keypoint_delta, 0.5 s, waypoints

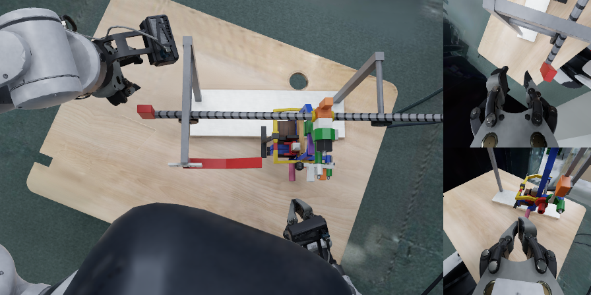R 151 921 29, -31 32 90, 95 0 33, 0. L -156 708 235, 22 94 24, 29 17 -94, 30. Camera 1092, 0 99 16, 100 0 0

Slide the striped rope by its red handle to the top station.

R500500500500500500500500500 L556464471437504434466521449
